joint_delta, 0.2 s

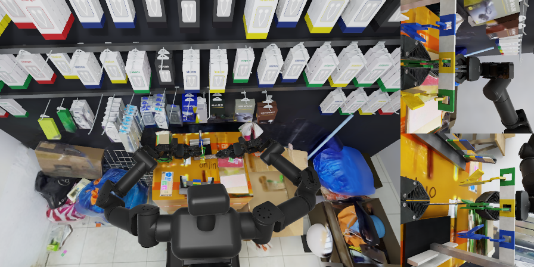R joints -62 -64 79 -96 -53 -4 58, 428 -91 83, -9 90 -42, 99 11 0, 2. L joints -33 52 -38 -116 47 22 -45, 420 11 145, 9 -96 -26, -100 -10 -1, 12. Camera -81 25 1275, 48 -1 -88, -1 -100 0

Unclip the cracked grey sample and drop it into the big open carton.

R506479498536495465540498 L500500500500500500500488
